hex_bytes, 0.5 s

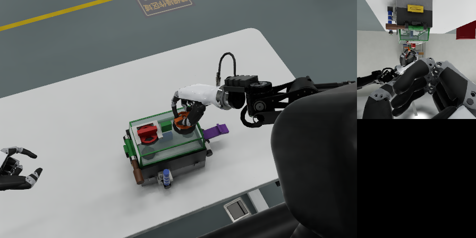R -3 777 521, -72 59 -37, -48 -4 88, 10, tips -67 118 184, -76 156 203, -73 119 151, -92 124 140, -112 129 130. L -320 724 369, 82 27 50, -52 0 85, 31, tips 49 112 185, 52 180 196, 53 126 143, 74 131 135, 94 134 126. Camera 968, 0 83 56, 100 0 0

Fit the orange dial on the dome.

8097F58147FE8007FFFFF8008008008008008008008008008008008008008008008008008008008008009CC800800800800800800800800800800800800800800800
